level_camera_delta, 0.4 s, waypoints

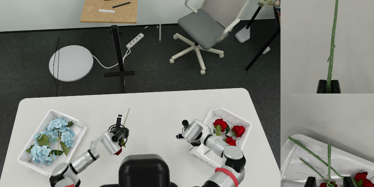R 364 1297 342, 30 95 6, 4 -7 100, 36. L -117 1261 387, 20 82 53, 98 -13 -17, 4. Camera 1417, 0 89 46, 100 0 0

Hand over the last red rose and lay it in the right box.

R500500500500500500500 L561465433504548507496
